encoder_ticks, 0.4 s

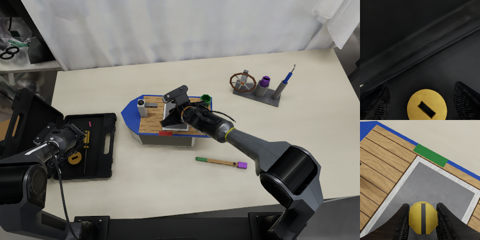R joints 36 109 -74 -21 23 30, 392 -3 153, 55 29 -78, 47 -88 0, 26. L joints 3 100 -43 48 41 -98, 279 419 76, 8 50 -86, 89 -42 -16, 65. Camera 0 -11 866, 45 0 -90, -3 -100 -1
2456,3292,1209,1812,2311,2386,26,2084,3189,1561,2597,2519,934,65

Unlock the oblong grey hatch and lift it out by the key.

2357,3302,1208,2388,2319,1567,0,2084,3189,1561,2597,2519,934,65
